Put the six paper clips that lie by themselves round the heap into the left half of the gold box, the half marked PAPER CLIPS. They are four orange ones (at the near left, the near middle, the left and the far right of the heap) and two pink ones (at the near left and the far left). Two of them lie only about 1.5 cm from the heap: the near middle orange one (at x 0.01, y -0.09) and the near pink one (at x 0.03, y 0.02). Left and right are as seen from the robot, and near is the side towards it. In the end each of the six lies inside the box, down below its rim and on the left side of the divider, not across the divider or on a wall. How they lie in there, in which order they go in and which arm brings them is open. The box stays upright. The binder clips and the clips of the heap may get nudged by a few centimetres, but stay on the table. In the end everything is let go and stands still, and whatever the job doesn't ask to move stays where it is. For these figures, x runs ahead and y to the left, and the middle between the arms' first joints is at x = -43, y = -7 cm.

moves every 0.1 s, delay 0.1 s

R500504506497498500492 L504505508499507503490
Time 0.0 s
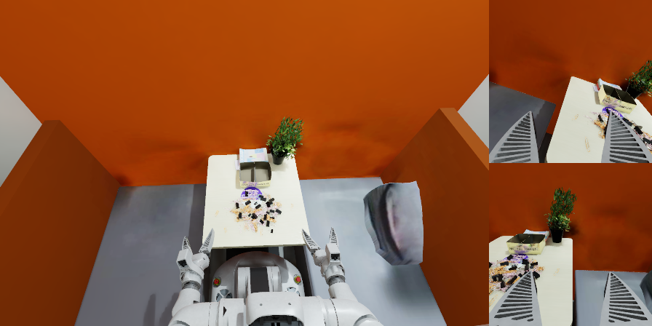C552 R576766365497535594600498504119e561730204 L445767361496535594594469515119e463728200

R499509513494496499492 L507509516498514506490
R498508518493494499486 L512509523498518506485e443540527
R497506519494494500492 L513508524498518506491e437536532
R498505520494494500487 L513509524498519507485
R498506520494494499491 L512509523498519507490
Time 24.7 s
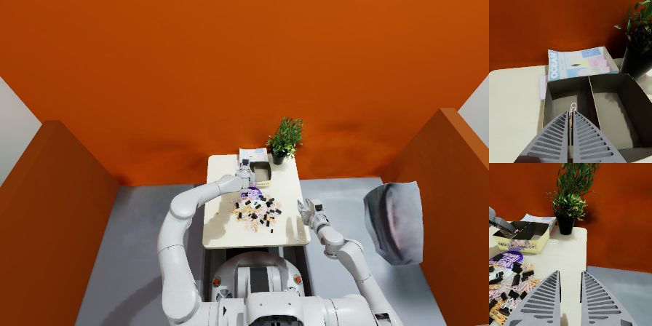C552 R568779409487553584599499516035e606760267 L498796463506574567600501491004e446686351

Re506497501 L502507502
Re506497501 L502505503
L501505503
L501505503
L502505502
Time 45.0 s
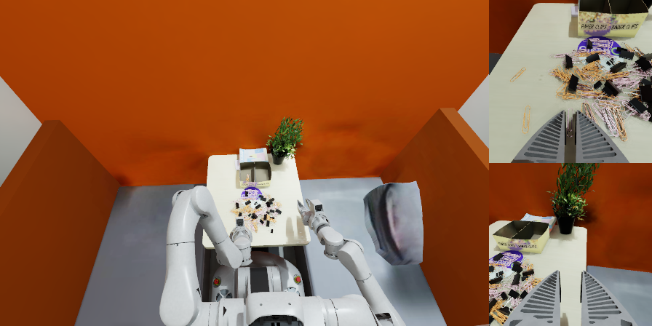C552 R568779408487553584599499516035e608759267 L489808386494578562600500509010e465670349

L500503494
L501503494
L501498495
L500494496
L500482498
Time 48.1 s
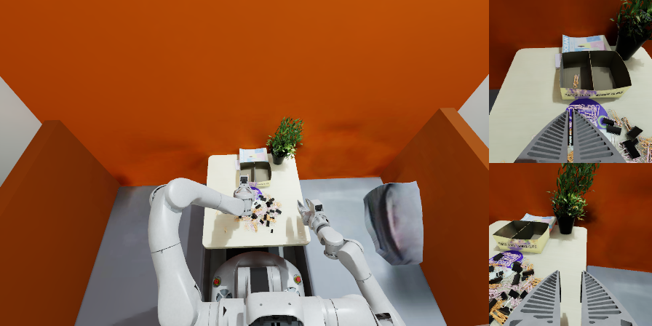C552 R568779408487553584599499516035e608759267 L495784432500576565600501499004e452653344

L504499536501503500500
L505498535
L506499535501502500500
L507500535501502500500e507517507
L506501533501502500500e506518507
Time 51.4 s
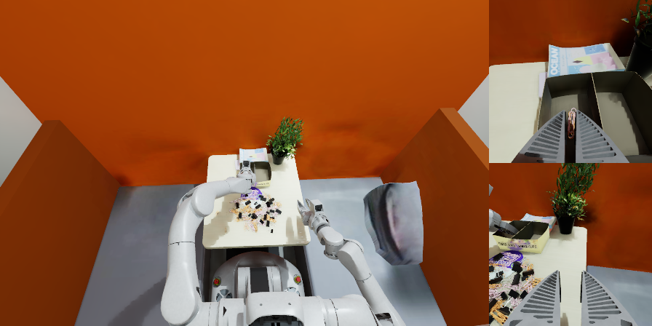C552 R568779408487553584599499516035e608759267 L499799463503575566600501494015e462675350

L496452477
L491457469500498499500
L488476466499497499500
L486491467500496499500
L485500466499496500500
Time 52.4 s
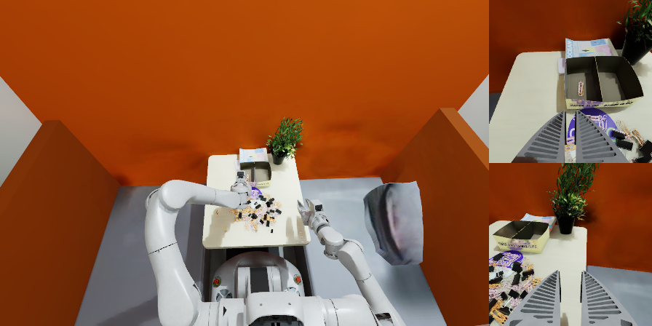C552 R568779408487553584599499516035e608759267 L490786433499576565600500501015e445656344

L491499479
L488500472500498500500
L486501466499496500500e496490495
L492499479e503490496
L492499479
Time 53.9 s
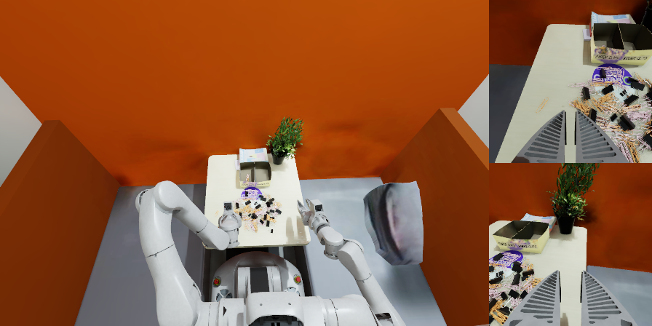C552 R568779408487553584599499516035e608759267 L475792394493578563599500511015e446652343

L492511477
L495511482499499500500
L495512485e515512506
L495513485499498500500e516512506
L495510487
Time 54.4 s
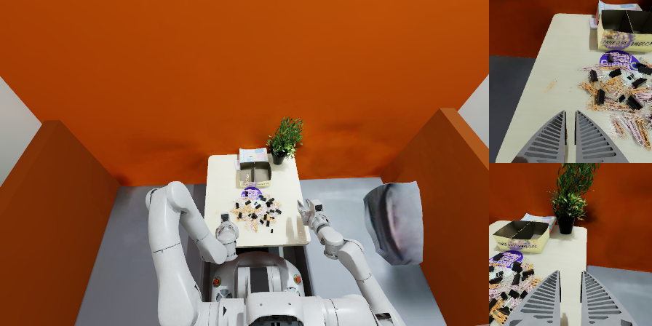C552 R568779408487553584599499516035e608759267 L473798385492578562599500513015e451658346

L496508489
L496507491
L498505493
L498504494
L499504495
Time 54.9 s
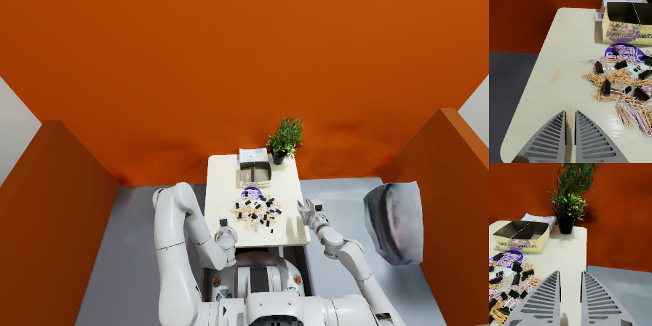C552 R568779408487553584599499516035e608759267 L471801381491579561599500514015e454662347

L499504495
L499504495500499500500
L499503496
L500502497
hold
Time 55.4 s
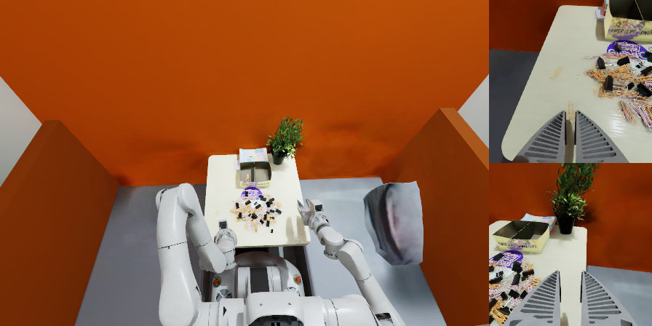C552 R568779408487553584599499516035e608759267 L470802380490579561599500515015e455664348

hold
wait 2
L500502506
L499505513
L498507517
L496507517
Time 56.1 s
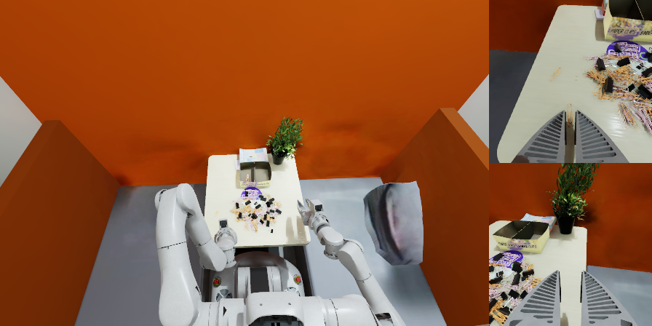C552 R568779408487553584599499516035e608759267 L471804384491578561599500515015e454665348

L496508514
L496508511
L497507503
L498506498
L498505496
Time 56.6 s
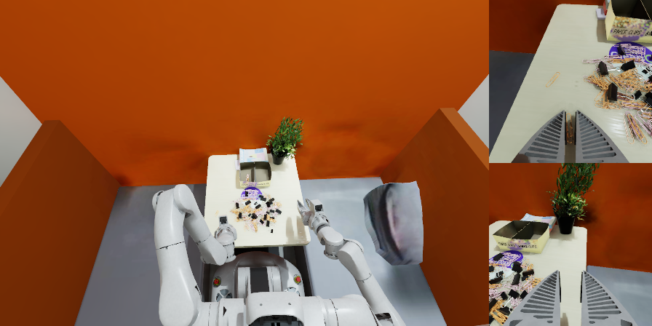C552 R568779408487553584599499516035e608759267 L470807387491579561599500515015e452666348

L498503495
L498503495
L499503494
L499503494
L499504494
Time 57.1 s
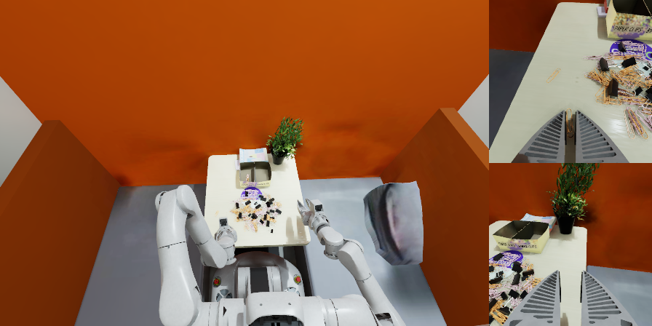C552 R568779408487553584599499516035e608759267 L470808386490578562599500515015e454668349

L499504494499500501490
L499503493498500501490
L501503493
L501503493
L500499495
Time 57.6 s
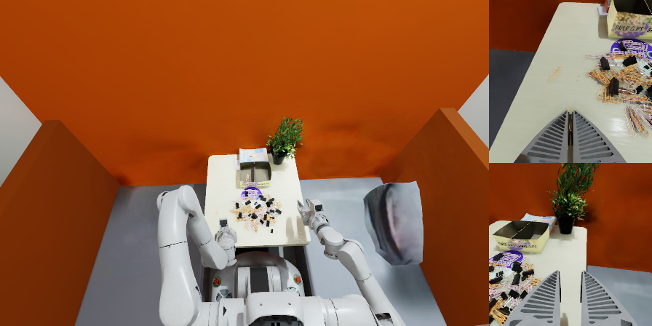C552 R568779408487553584599499516035e608759267 L470808385490578562599501516004e454668349

L500494496
L499482498500500500507
L497472501
L497480502
L497492502
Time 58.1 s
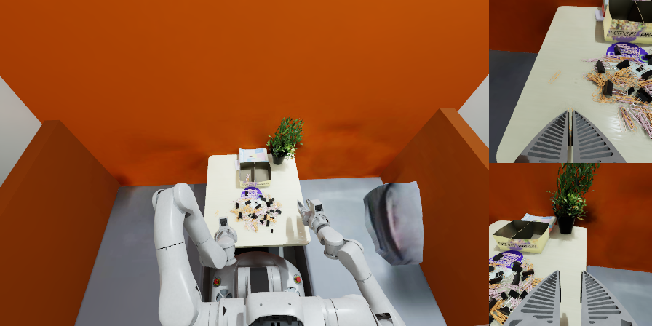C552 R568779408487553584599499516035e608759267 L471800384491578561599500515004e453662347

L497499500
L497500499
L497500499
L497500500
hold
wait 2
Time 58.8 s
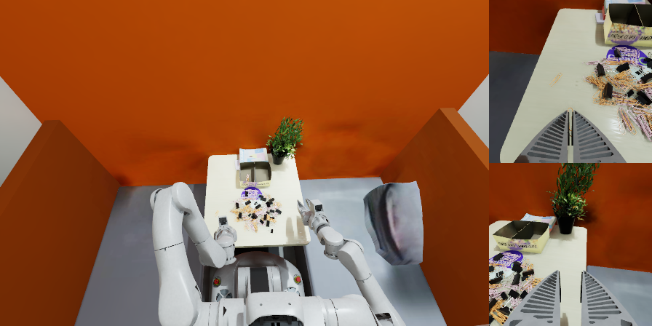C552 R568779408487553584599499516035e608759267 L470800384490579561599500515004e451658346

L506485516500502500500
L513470531501503500500
L514469540502503500500
L512477537502503500500
L512482535502503500500
L513487535
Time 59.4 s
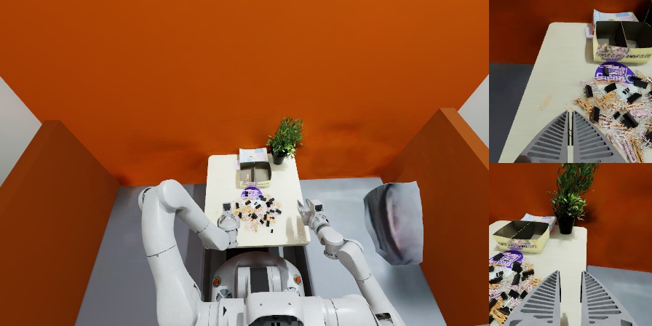C552 R568779408487553584599499516035e608759267 L476789399493578562600501510004e448649341

L513492536501502500500e491501499
L513495536501503500500e491505502
L506499521
L508499521501502500500
L514498528501503500500
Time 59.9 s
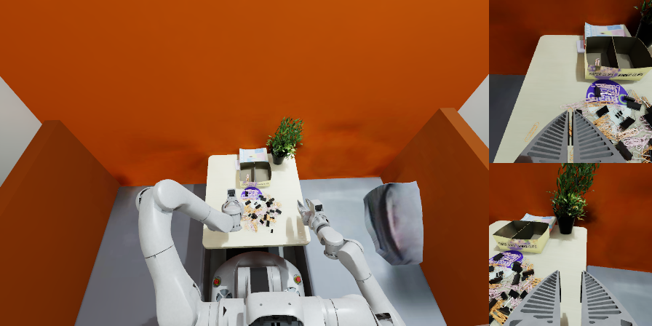C552 R568779408487553584599499516035e608759267 L481786413495577564600501507004e446648341

L516498534501503500500
L508500520e497508504
L508500520500502500500e496509504
L510500528
L514499535501503500500
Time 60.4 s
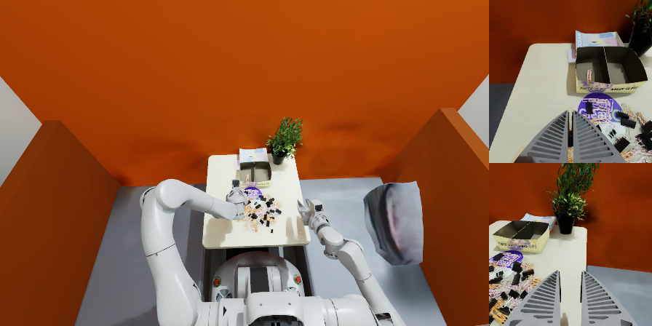C552 R568779408487553584599499516035e608759267 L487784428498576565600500503004e447651342

L509501520
L508501519
L513500527501502500500e503513506
L515499534501503500500e505516507
L506503519
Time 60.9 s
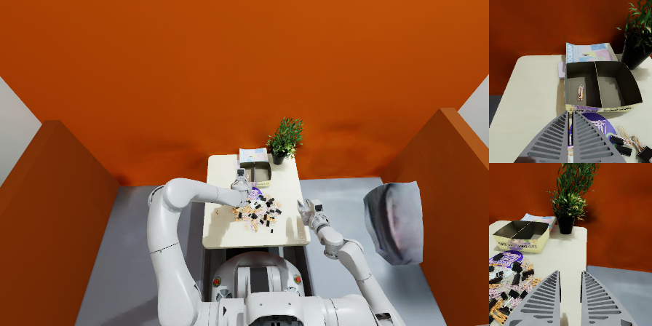C552 R568779408487553584599499516035e608759267 L492783442500575566600500499004e451655345

L507501520500502500500
L513500528501503500500
L515499535501503500500
L510501519
L507513515
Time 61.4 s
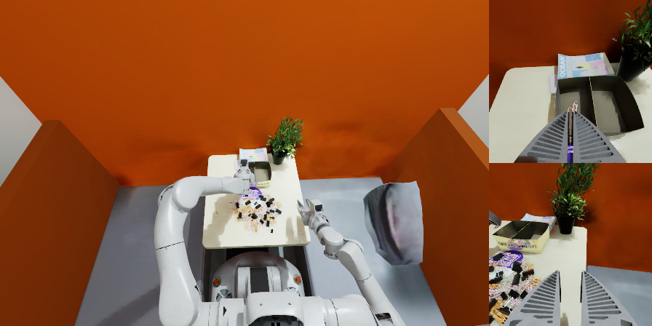C552 R568779408487553584599499516035e608759267 L496782454502574567600500496004e456662347

L507522519500501500500
L507525520e512531508
L505517510e506520505
L501518504
L501517505
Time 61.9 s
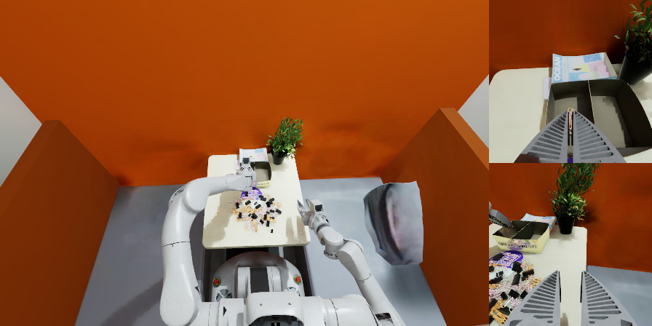C552 R568779408487553584599499516035e608759267 L499790461503574567600500496004e460671350

L500518505
L501515504
L501512503
L501510502
L500509502
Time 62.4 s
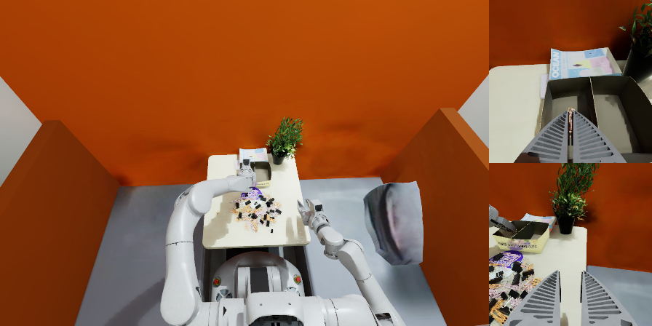C552 R568779408487553584599499516035e608759267 L499796464503574567600500496004e463676351

L500508502
L500508502
L500508502
L500507501
L500504500
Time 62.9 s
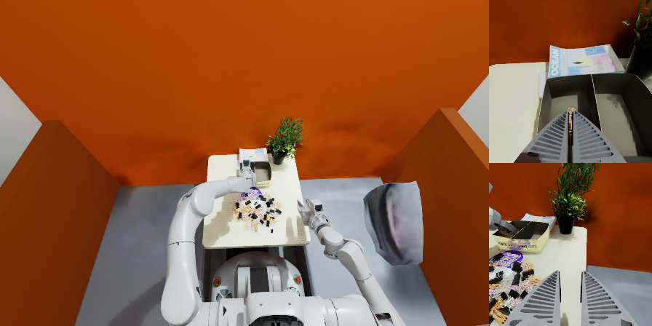C552 R568779408487553584599499516035e608759267 L499799465503575567600500496004e464679351

L500502500
hold
hold
L500501500501502501514
L500501500501502501512
L501501500500500500507
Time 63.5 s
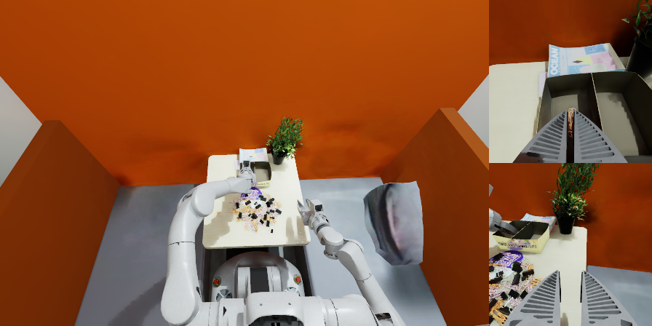C552 R568779408487553584599499516035e608759267 L499800464504574567600500494015e464679351

hold
hold
hold
L500481492
L500460484
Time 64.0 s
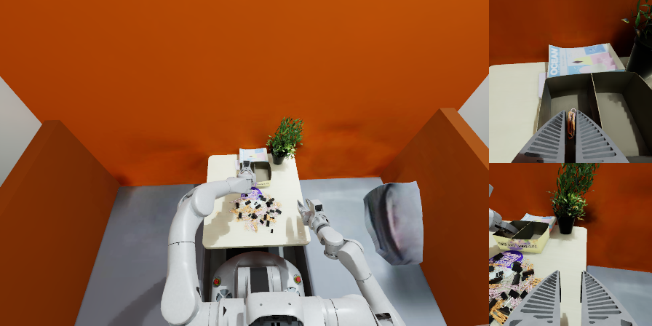C552 R568779408487553584599499516035e608759267 L499799463503575566600501494015e462676350

L493452478501502499500
L485457474502503499500
L477476473502503500500
L476490475502504500500
L475499474502505500500
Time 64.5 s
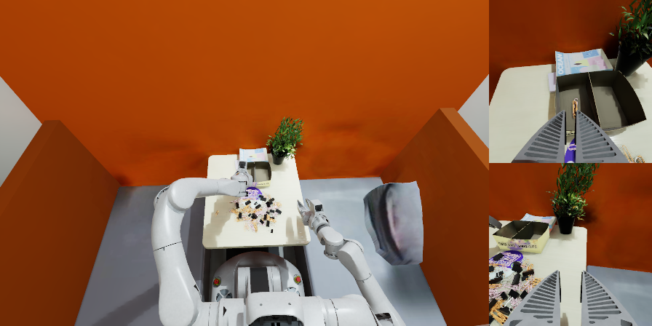C552 R568779408487553584599499516035e608759267 L492785449507574567599501489015e449660346

L485497485502503499500
L486497485502503499500
L481499479502504499500
L477502473501504499500
L487498484501503499500
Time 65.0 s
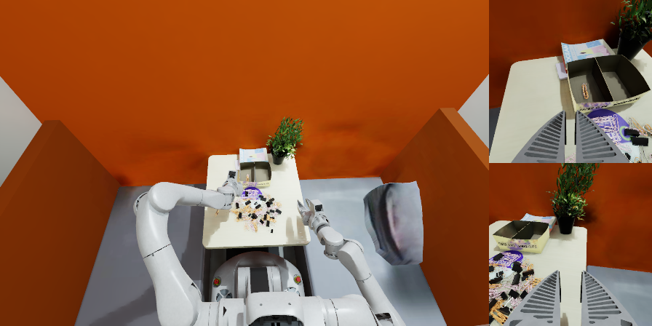C552 R568779408487553584599499516035e608759267 L482787437511573567598501482015e437656342

L487497484501503499500e476498491
L482499479502504499500e470499488
L475503473501504499500
L486499484501503499500
L487498485502503498500
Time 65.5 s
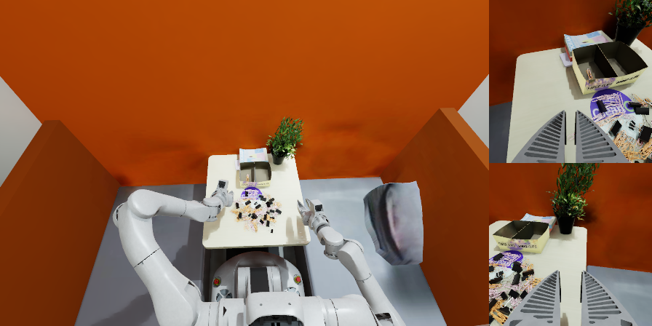C552 R568779408487553584599499516035e608759267 L474788427516573567597501476015e424656336

L483501479502504499500e465507483
L479504473501504499500e458511477
L485503483
L486506484501502499500
L484510480502504499500e469516479
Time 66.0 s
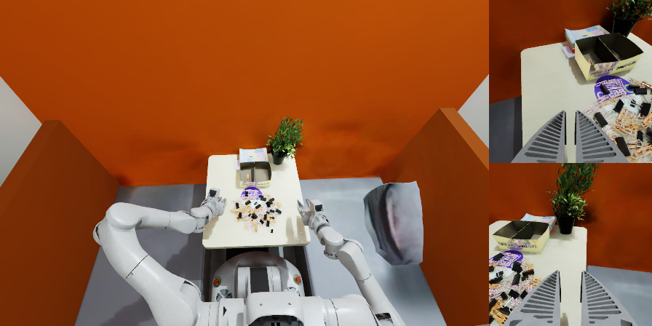C552 R568779408487553584599499516035e608759267 L465791417520571567595501470015e411659329

L482512477501504499500e464521473
L486510483
L490510487500501499500
L493509489e481517482
L493509491501502499500e479520479
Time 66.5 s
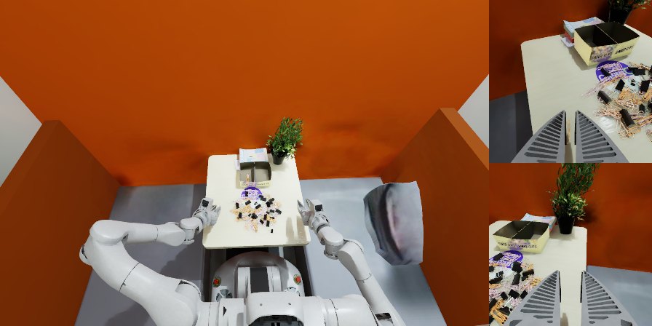C552 R568779408487553584599499516035e608759267 L460796408524570567594501465015e401666321

L491511490
L493509492
L496506494e487514484
L497504496501501499500e486516481
L495507493
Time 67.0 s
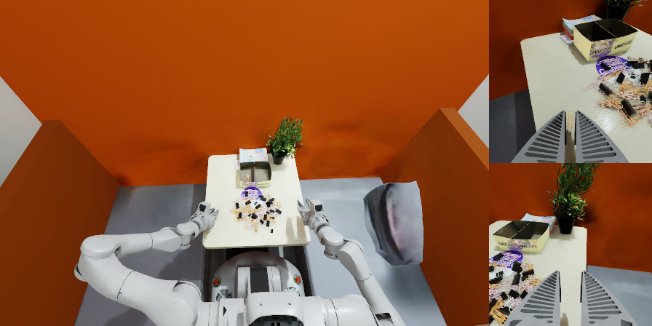C552 R568779408487553584599499516035e608759267 L457800405526569568593501464015e395672314

L496506495
L497504496500501500500
L497504496e492510486
L498501499e492511486
L498503496
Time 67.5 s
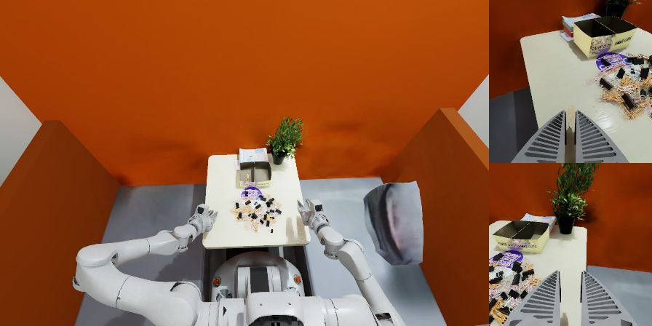C552 R568779408487553584599499516035e608759267 L455802404526569567593501464015e392676309

L501502497
L502500499
L502499500
L502499500
L502499500
L502499500
L502498500
L502498500
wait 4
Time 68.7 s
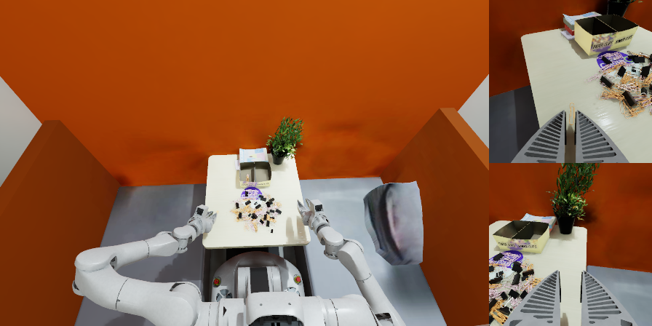C552 R568779408487553584599499516035e608759267 L455802403526569567593500464015e392677309

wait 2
L503503506
L506506512
L507510514
L506512512
L504511509
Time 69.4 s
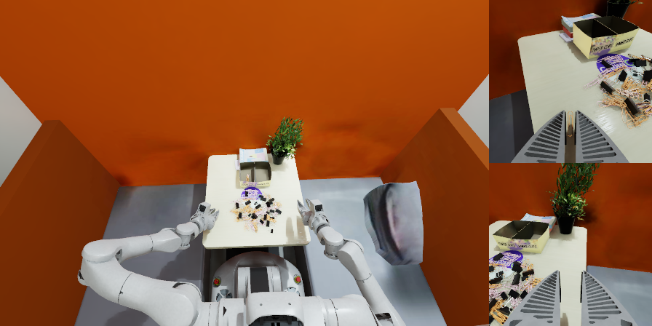C552 R568779408487553584599499516035e608759267 L458803409527569567593500463015e394678314

L502511507
L500509503
L499507499e498507499
L498504497e496506495
L496506495
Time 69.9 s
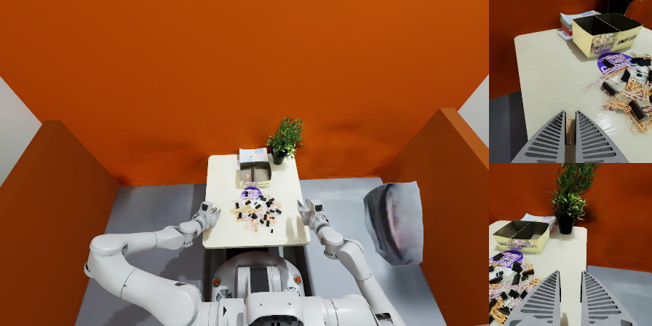C552 R568779408487553584599499516035e608759267 L459806410527569567593500463015e396679318

L497504495
L497503496
L498503496
L498503496
L498502496500500500490
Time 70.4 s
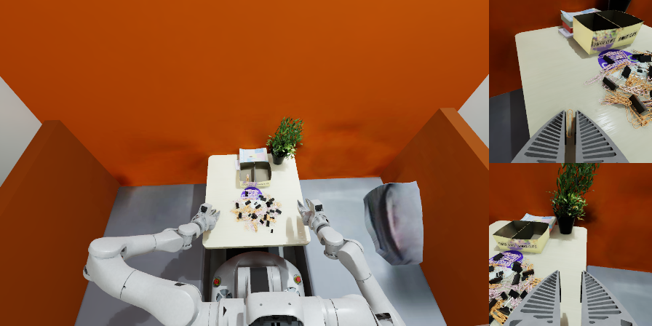C552 R568779408487553584599499516035e608759267 L458807409527569567593500463015e395680317

L497502496499500500490
L497502497
L498502497
L498498498
L499494499
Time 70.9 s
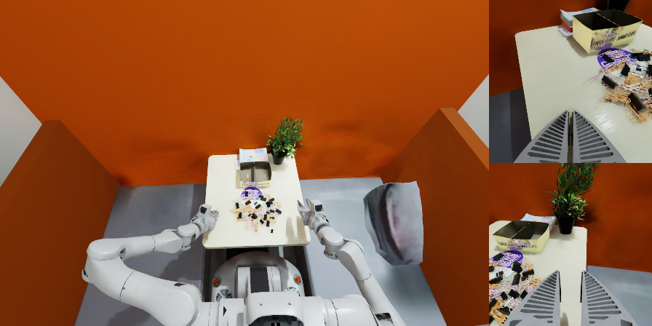C552 R568779408487553584599499516035e608759267 L457808407527569567593500463004e394680315

L499482501
L500472501
L500479503
L500490504
hold
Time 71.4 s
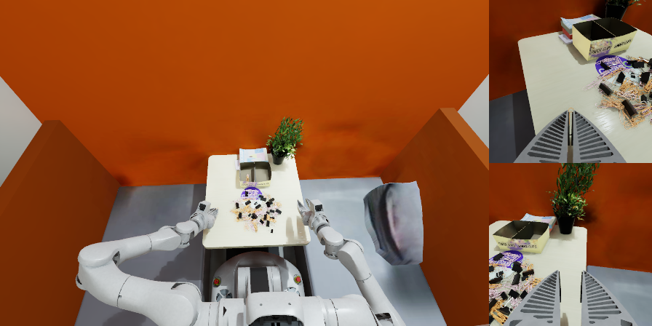C552 R568779408487553584599499516035e608759267 L457800407527569567593501462004e392677310

hold
hold
hold
hold
L510485512500497500500
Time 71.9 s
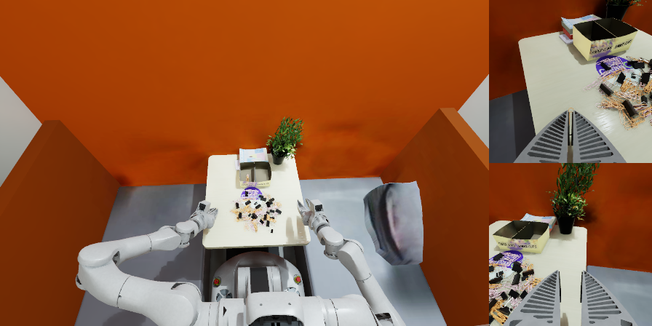C552 R568779408487553584599499516035e608759267 L457800407527569567593500463004e394675312

L521470525499495501500
L527472528499496501500
L525482524499496501500
L522488522499496501500
L523492524499496501500
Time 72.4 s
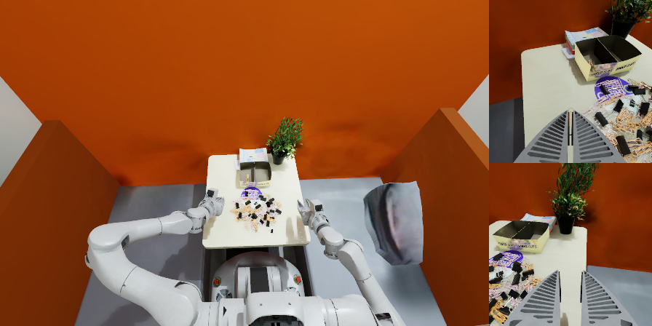C552 R568779408487553584599499516035e608759267 L468788420520571568596500472004e402669323

L523495527499496501500
L524498526499496501500
L524499526499496501500
L525499527499496501500
L524499527500496501500
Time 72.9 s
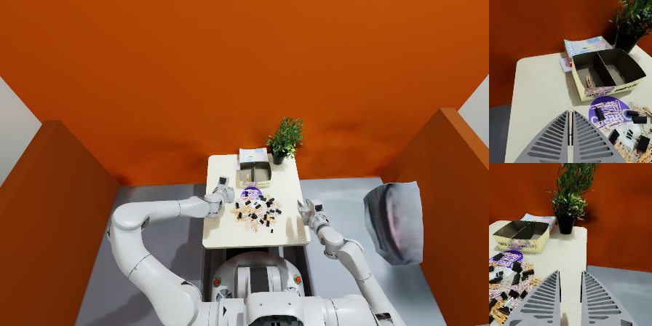C552 R568779408487553584599499516035e608759267 L479785434514572568598500480004e416667335

L524500527500496501500
L525500527499495501500
L525499527499495501500
L525500526499496501500
L525501527499496501500
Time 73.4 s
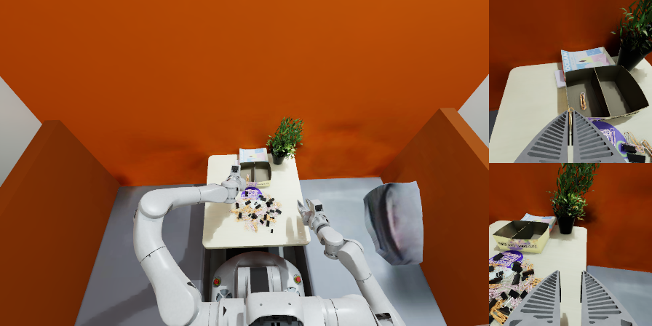C552 R568779408487553584599499516035e608759267 L490783448508573568599500489004e432669345

L525501526499496501500
L520513524499497500500
L515523521
L511526516499498501500
L508516508
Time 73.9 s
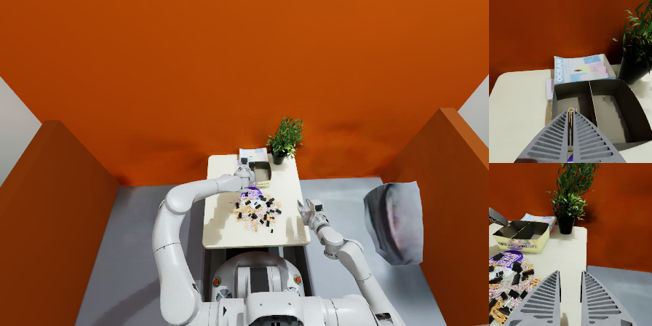C552 R568779408487553584599499516035e608759267 L498789461503574567600501494004e447675350

L505515504
L502516505
L501516504
L501514503
L501511503
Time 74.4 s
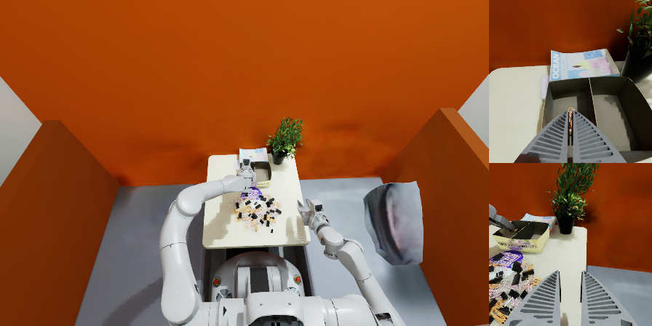C552 R568779408487553584599499516035e608759267 L499795463503574567600500495004e453680351

L500509503
L500508503
L500508503
L500507502
L500507502
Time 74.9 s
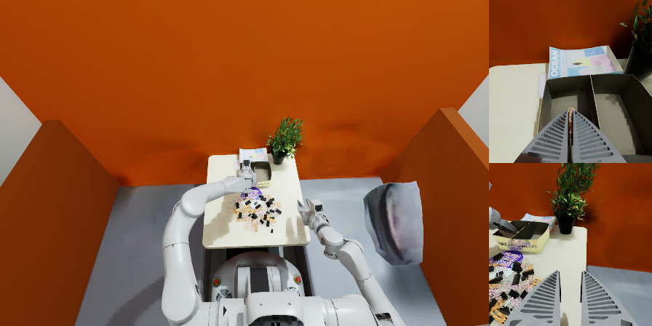C552 R568779408487553584599499516035e608759267 L499798464503574567600500495004e455683352

L500506502
L500504501
hold
hold
hold
